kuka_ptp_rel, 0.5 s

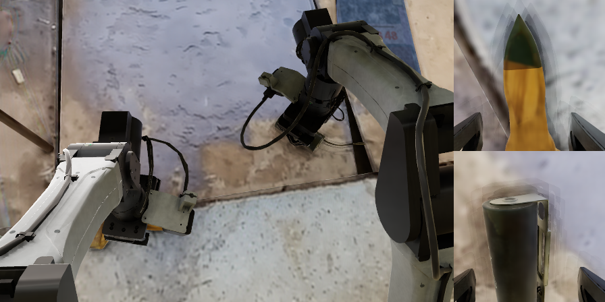R joints 5 128 99 -60 0 -41, 426 -154 39, 1 1 -100, 72 -70 0, 77. L joints -5 100 56 -47 0 99, 280 165 34, -1 0 -100, -97 24 1, 63. Camera 99 34 707, 40 -4 -92, -11 -99 0

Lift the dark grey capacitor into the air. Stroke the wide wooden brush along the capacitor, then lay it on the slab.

R: PTP_REL {A1 0.17, A2 0.65, A3 -1.62, A4 2.22, A5 0.00, A6 0.16}
R: GRIP(76.4)
L: PTP_REL {A1 0.01, A2 1.58, A3 -1.47, A4 3.06, A5 0.00, A6 0.02}
L: GRIP(62.3)
